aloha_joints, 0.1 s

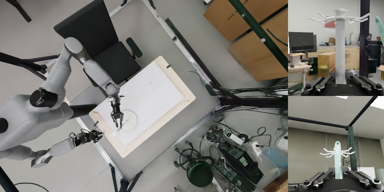R joints -29 68 -48 102 33 30 6, 355 253 348, 30 83 47, 94 -34 -1, 12. L joints 130 -36 -75 -117 -67 -19 31, 400 351 307, 87 -49 0, -49 -87 1, 19. Camera 353 634 1073, -4 1 -100, 63 77 -1
[2.274, -0.632, -1.303, -2.034, -1.167, -0.337, 0.533, 0.21, -0.499, 1.190, -0.830, 1.779, 0.570, 0.516, 0.109, 0.14]

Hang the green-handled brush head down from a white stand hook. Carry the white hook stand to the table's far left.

[2.270, -0.629, -1.293, -2.031, -1.163, -0.347, 0.530, 0.00, -0.488, 1.203, -0.822, 1.779, 0.574, 0.505, 0.112, 0.00]
